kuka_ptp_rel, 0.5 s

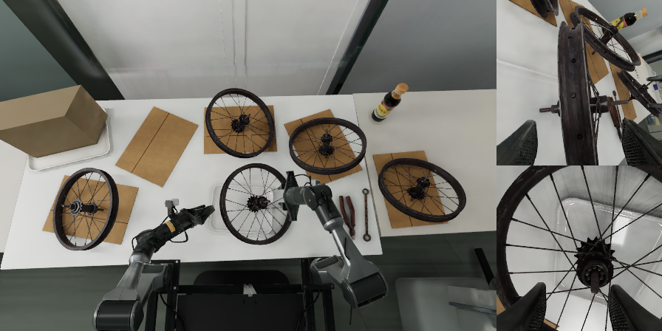R joints 20 74 -57 18 60 99, 245 -150 206, 23 34 -91, -97 -2 -25, 45. L joints -2 63 -11 76 -53 -110, 212 118 178, 53 -78 -34, -22 -51 83, 62. Camera 0 -10 1193, 34 -2 -94, -3 -100 1

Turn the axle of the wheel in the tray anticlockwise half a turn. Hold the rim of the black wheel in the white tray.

R: PTP_REL {A1 1.06, A2 1.97, A3 0.07, A4 3.30, A5 0.03, A6 8.85}
R: GRIP(43.9)
L: PTP_REL {A1 3.70, A2 1.25, A3 1.44, A4 1.53, A5 -4.05, A6 0.18}
L: GRIP(62.0)
